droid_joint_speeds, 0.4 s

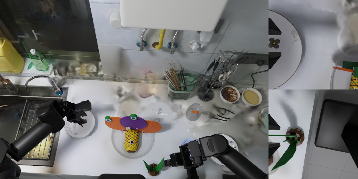R joints -53 -83 66 -127 31 -56 44, 231 -206 124, -8 42 -90, -19 88 43, 24. L joints -51 59 -60 -104 11 43 -62, 460 248 58, 7 -36 -93, -99 -17 -1, 34. Camera 52 -26 1252, 45 0 -89, 5 -100 2

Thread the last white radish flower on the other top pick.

[0.00, 0.00, 0.00, 0.00, 0.00, 0.00, 0.00, 0.78, 0.02, -0.02, 0.00, 0.04, 0.01, -0.02, 0.03, 0.67]
